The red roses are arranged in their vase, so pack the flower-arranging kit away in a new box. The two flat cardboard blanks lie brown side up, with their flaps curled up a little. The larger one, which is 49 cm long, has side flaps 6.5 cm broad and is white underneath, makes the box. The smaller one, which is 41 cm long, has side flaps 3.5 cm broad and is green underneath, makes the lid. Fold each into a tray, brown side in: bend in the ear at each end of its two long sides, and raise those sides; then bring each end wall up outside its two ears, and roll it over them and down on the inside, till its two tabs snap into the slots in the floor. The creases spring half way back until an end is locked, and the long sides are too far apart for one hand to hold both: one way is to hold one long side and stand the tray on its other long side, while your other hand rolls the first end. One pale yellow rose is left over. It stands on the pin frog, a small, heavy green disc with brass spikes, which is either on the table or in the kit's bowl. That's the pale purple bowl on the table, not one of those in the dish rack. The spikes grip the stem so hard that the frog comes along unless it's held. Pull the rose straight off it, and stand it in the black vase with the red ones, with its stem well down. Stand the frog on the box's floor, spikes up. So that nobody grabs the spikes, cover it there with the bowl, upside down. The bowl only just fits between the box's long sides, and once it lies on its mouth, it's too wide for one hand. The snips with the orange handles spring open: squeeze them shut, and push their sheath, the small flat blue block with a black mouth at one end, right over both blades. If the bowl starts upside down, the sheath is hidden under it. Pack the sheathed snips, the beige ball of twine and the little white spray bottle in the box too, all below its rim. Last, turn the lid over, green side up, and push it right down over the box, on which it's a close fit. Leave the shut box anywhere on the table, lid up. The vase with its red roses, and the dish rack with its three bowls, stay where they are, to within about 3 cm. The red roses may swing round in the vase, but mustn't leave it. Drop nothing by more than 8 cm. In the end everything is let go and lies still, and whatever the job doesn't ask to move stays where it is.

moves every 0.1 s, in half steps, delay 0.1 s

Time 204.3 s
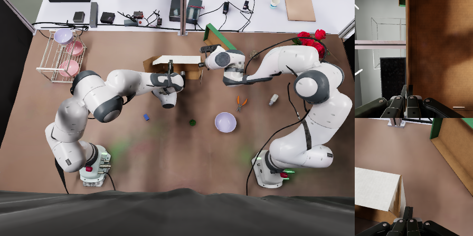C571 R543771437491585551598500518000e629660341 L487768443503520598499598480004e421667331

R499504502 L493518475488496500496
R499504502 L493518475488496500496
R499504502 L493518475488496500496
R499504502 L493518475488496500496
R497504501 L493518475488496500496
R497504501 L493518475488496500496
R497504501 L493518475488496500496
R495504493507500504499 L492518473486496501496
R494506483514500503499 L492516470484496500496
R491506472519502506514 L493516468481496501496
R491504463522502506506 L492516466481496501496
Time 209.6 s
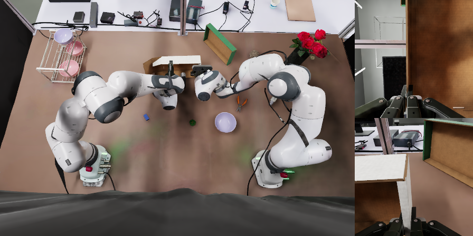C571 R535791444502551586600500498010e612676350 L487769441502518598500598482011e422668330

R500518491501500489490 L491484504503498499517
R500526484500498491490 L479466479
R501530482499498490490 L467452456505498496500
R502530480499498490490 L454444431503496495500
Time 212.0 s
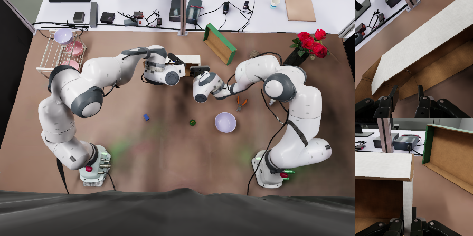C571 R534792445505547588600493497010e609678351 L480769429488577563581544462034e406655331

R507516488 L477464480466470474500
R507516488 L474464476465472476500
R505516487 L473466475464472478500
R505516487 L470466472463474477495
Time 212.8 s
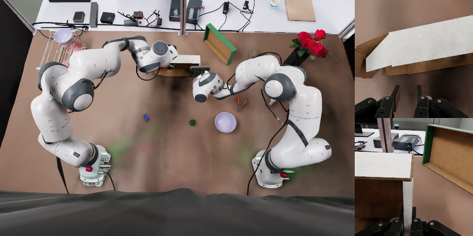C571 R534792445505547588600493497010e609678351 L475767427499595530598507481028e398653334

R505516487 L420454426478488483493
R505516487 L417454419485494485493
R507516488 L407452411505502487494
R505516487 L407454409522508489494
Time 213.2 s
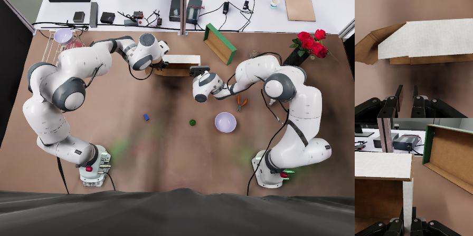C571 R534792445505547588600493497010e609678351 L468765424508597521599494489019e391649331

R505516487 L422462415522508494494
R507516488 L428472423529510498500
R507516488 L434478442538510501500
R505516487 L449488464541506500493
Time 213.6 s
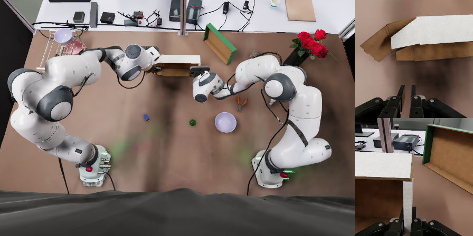C571 R534792445505547588600493497010e609678351 L461762417515593533598490484013e386643321

R507516488 L459496470532502500493
R507516488 L469496482527500501493
R505516487 L474492493526498503500
R505516487 L485496506530498503500
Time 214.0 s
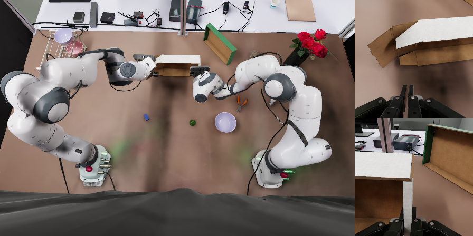C571 R534792445505547588600493497010e609678351 L457764414518586548597491480006e384641318

R505516487 L497498514535498503500
R507516488 L505500524536498502490
R507516488 L505496528529496502494
R505516487 L507496532526496503495
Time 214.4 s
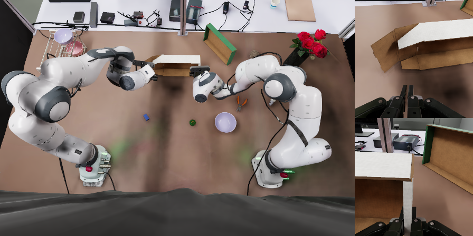C571 R534792445505547588600493497010e609678351 L457766413519578559597493477003e384642319

R505516487 L504492534525496505500
R505516487 L503492536527496506500
R507516488 L504490534529494505500
R507516488 L507490532530496503500
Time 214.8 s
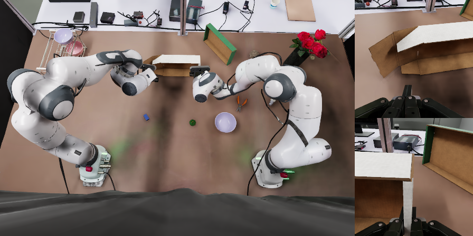C571 R534792445505547588600493497010e609678351 L457769415518573566597496477000e387643322

R505516487 L509486525526496503500
R507516488 L508480523520496502500
R507516488 L504474521515496502500
R507516488 L502470522515498502500
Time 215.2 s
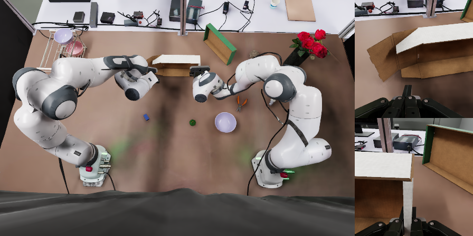C571 R534792445505547588600493497010e609678351 L458771416517569570597499478000e388644323

R507516488 L500470521513498501500
R507516488 L498470520513496501500
R507516488 L499474513511498501500
R507516488 L501480507506498501500
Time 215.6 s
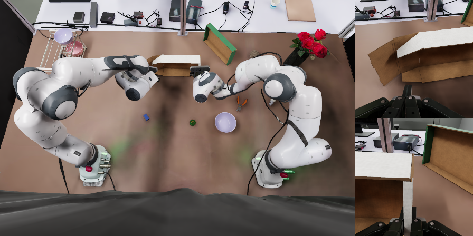C571 R534792445505547588600493498010e609678351 L458770418516566573598500478000e389644323

R507516488 L499484502
R507516488 L497488498
R507516488 L495490497
R507516488 L493492496
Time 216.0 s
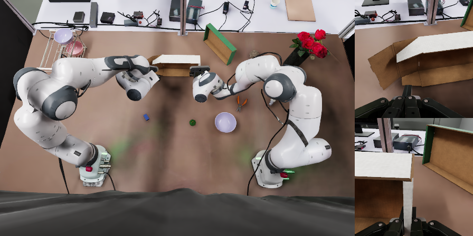C571 R534792445505547588600493498010e609678351 L459768420516565574598500479000e389644323

R507516488 L493496496
R507516488 L492500493
R507516488 L492502493
R507516488 L494504494
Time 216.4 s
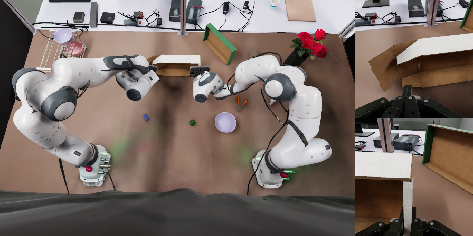C571 R534792445505547588600493498010e609678351 L459767420516564575598500479000e388644322

R507516488 L495502497
R507516488
R507516488
R507516488
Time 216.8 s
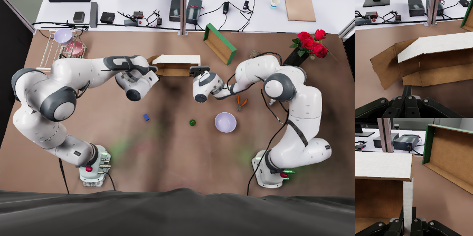C571 R534792445505547588600493498010e609678351 L458767419516565575598500479000e388644322

R507516488
R507516488 L497484526
R507516488 L494468552
R507516488 L494464556
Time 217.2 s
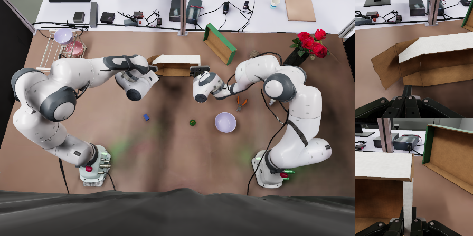C571 R534792445505547588600493498010e609678351 L458767420515565575598501480000e388643322

R507516488 L497460571
R507516488 L500462578499504497500
R507516488 L504472566497506496500
R507516488 L510488572497506498500
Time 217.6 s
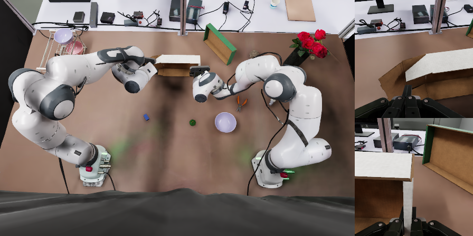C571 R534792445505547588600493498010e609678351 L456759429514563576598502480000e387643322

R507516488 L515504580495504497500
R507516488 L522518592494504499500
R507516488 L527532602494504499500
R507516488 L521566578494504499500
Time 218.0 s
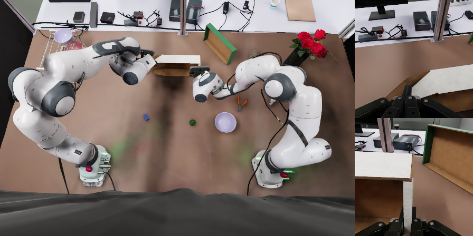C571 R534792445505547588600493498010e609678351 L455754439514563577598502480000e386645325

R507516488 L516594550493504496500
R507516488 L519612524493506496500
R507516488 L524616511496506495500
R507516488 L543604508497504496500
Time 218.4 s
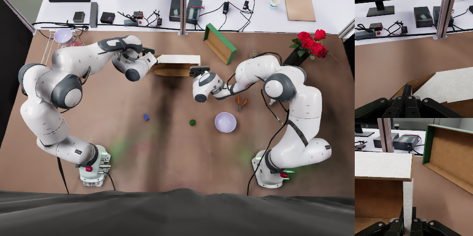C571 R534792445505547588600493498010e609678351 L455763444514564575598502480000e389649333

R507516488 L560592511
R507516488 L583574512
R507516488 L596560513503504495500
R507516488 L579544514501502494500
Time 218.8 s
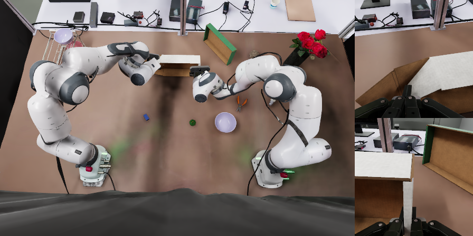C571 R534792445505547588600493498010e609678351 L460774443514565574598503479000e392654339

R507516488 L554534514501500494500
R507516488 L507542504498500495500
R507516488 L470550492498498495500
R507516488 L462552490
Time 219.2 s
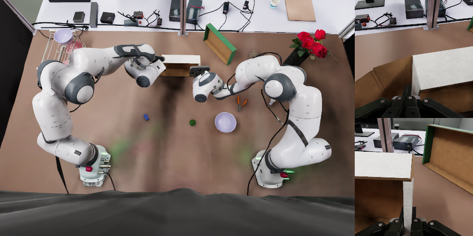C571 R534792445505547588600493498010e609678351 L466777443515565575597503478000e395657341

R509508489497500505490 L446558481
R511500492499500513490 L439556475
R513498493498500515490 L448546478
R515490497500500521490 L438540484499500493500
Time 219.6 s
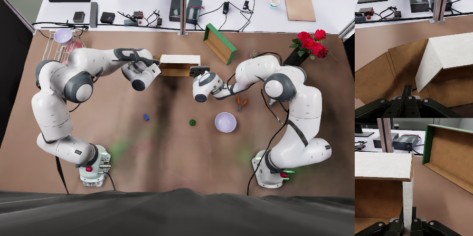C571 R534792445505547588600494497010e609678351 L458784440515565574598502479000e393657342

R518482501501498526490 L430530493498502492500
R518480501500498528490 L436522499499502490500
R517478498501498523490 L457536508493502487500
R512478495501498519490 L482546511490502485500e459530548
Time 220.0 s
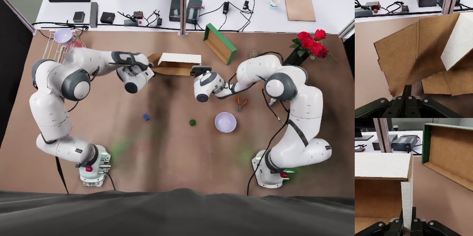C571 R535792445503547588600500496010e610678351 L447788439515565574598501479000e390657344

R507480492501496514490 L503556511489504482500e458542559
R505480491502496513490 L511566513486504483500
R503480490502496513490 L514568517488504484500
R503480490502496513490 L518558517490504485500
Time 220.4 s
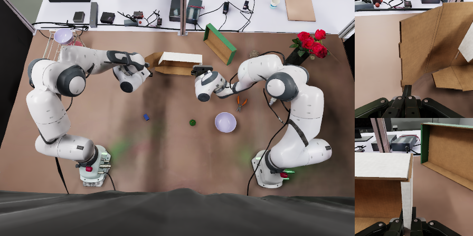C571 R536792446503547588600502496010e611677351 L444792440518567572598496480000e385659347

R502480492500498512490 L526552515492504486500e469552556
R501480494501498507490 L528546511492504489500e467548550
R498480499 L525542512494504490500
R495482502 L519542515495504493500
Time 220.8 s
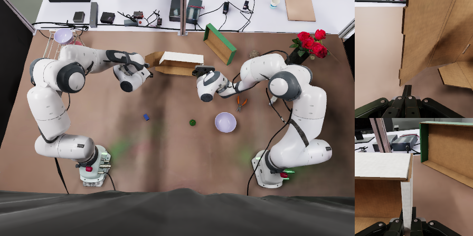C571 R537791444499548588600506497010e613676351 L445796441520568570598492480000e382662352

R494488503 L521542516497504494500
R495494504 L523542515498504495500e474548543
R498500503 L523536513498504495500e474542538
R500502504 L518530512498504495500
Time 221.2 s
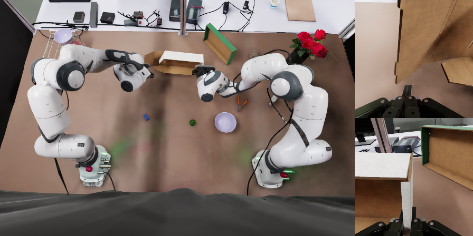C571 R537789444499547588600507498010e614674350 L446799441521569569598491480000e380665354

R500502504 L513526514498502495500
R500502504 L512522516498502495500
R500502504 L515520513501502494500
R500502504 L516520512501504494500
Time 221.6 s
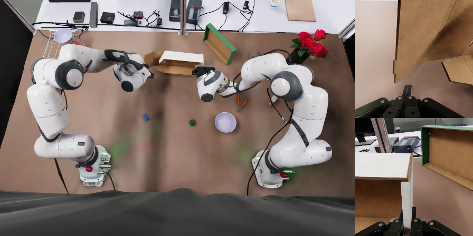C571 R537789444499547588600507498010e614674350 L446800441521569569597491480000e378667356

R500502504 L513520510500504496500
R500502504 L508518507
R500502504 L503510506
R498502503
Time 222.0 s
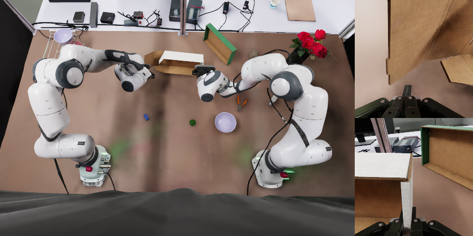C571 R537789444499547588600507498010e614674350 L447803443523569569597490478000e377669358

R498502503 L503494499
R496502503 L502492497
R496502503 L498494495
R496504503 L498494495
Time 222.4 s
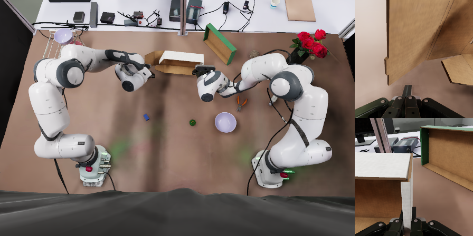C571 R537789444499547588600507498010e614674350 L448803443524569569597489478000e377670359

R496504503 L496494495
R496504500 L496494495
R496504500 L496494495
R497504501 L496494495
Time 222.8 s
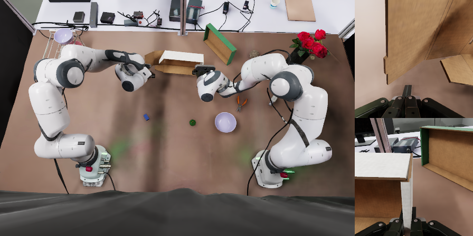C571 R537789445499547588600507498010e614675350 L448803443524569569597488478000e377670359

L496494495
L496494495
L496494495
L496496495
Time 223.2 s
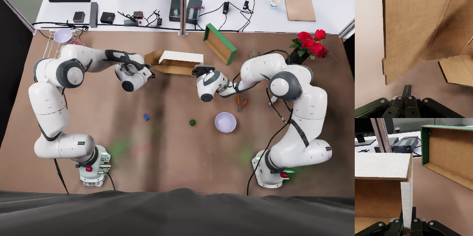C571 R536789445499547588600507497010e613675350 L448803443524569569597488478000e377670359

L497498496
hold
hold
hold
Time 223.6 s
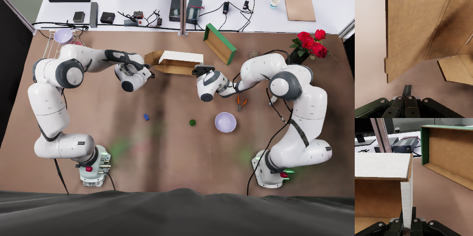C571 R536789445499547588600507497010e613675350 L448802443524569569597489478000e377669358

hold
hold
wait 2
L521498503
L540494506
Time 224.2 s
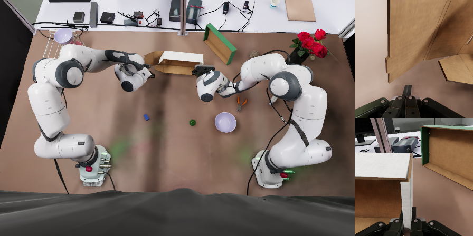C571 R536789445499547588600507497010e613675350 L448802442524569569597489478000e377669358

L555494508
L563496510
L550496512498498495500
L535498515498498492500
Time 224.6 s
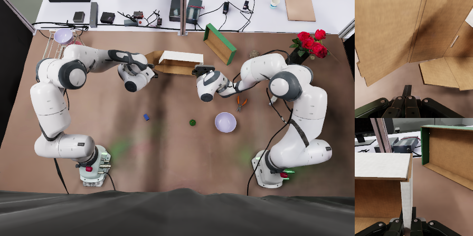C571 R536789445499547588600507498010e613675350 L455800442525568569596487477000e380669358

L515492518498496492500
L508484518496496491500
L509474517497498494500e473504508
L509464517497498494500e473498503
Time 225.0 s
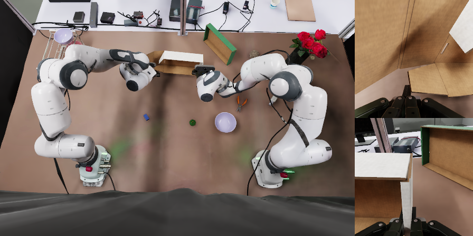C571 R536789445499547588600507498010e613675350 L458798443527567569596485477000e381669357

L507458516497498498500
L506454515498498503500
L506450515500498509500
L507450516500500512500
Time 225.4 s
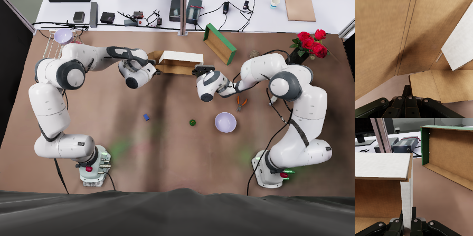C571 R536789445499547588600507498010e613675350 L459793444528567569596483478000e380667356

L509450512500500509500
L510454510501500507500
L513460510500500512500
L518466508499500518500
